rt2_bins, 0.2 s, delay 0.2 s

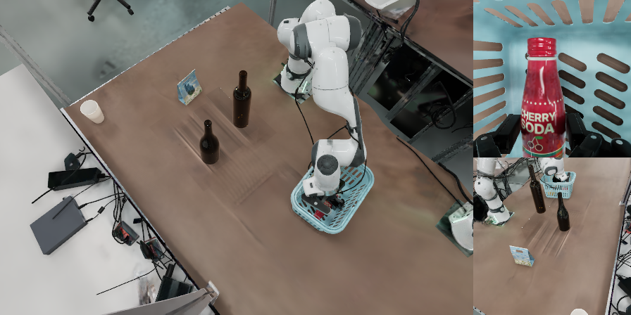R 369 546 28, -10 27 -96, 16 -94 -29, 54. Camera 867 509 1268, -26 -29 -92, -74 67 0

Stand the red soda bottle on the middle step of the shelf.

0 128 125 156 128 128 128 201
